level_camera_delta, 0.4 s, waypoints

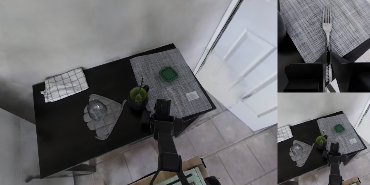R 113 750 245, 15 88 45, 96 -3 -27, 6. Camera 768, 0 89 46, 100 0 0

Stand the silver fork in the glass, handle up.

R499495499500500500494
